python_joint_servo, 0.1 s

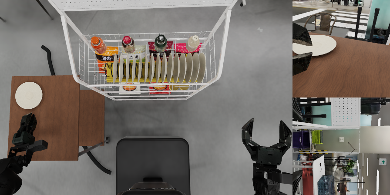R joints 85 -25 -43 -152 -48 -15 -10, 319 -410 365, 100 -10 -1, -10 -100 0, 94. L joints 73 66 26 -88 -9 -9 15, 328 629 55, 84 11 -52, -50 -20 -84, 14. Camera 313 -10 1097, 10 3 -99, -1 -100 -4
right.servo_j([1.481, -0.444, -0.752, -2.645, -0.830, -0.262, -0.183])
right.gripper.move(0.094)
left.servo_j([1.269, 1.159, 0.459, -1.540, -0.150, -0.160, 0.270])
left.gripper.move(0.014)

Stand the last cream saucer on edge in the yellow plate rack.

left.servo_j([1.340, 1.180, 0.531, -1.516, -0.205, -0.132, 0.281])
